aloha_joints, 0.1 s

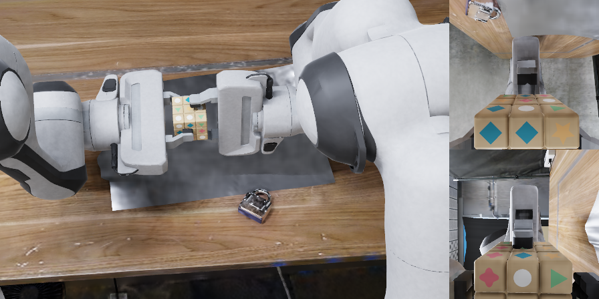R joints 18 28 -12 -128 98 88 -19, 492 3 186, 0 100 0, 0 0 -100, 78. L joints 13 28 -16 -128 -88 97 21, 490 22 189, 0 -100 1, 100 0 1, 56. Camera -182 14 1080, 56 -5 -83, -9 -100 0
[0.229, 0.485, -0.287, -2.242, -1.543, 1.698, 0.358, 0.72, 0.307, 0.485, -0.215, -2.229, 1.714, 1.534, -0.338, 1.00]

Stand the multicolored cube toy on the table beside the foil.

[0.229, 0.485, -0.287, -2.242, -1.543, 1.698, 0.358, 0.19, 0.306, 0.484, -0.217, -2.233, 1.711, 1.532, -0.339, 0.49]
